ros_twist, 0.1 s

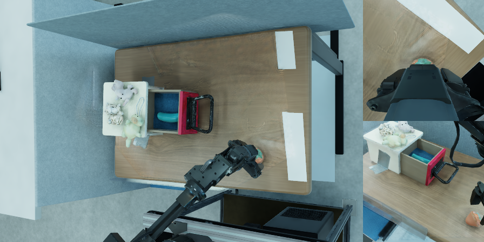R 275 -180 60, 0 -1 -100, -73 -68 0, 51. Camera 380 -479 913, -3 50 -87, 5 -86 -50

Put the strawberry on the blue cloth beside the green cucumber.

twist: {linear: {x: 0.003, y: -0.003, z: -0.074}, angular: {x: 0.00, y: 0.00, z: 0.00}}
gripper: {position: 0.052}
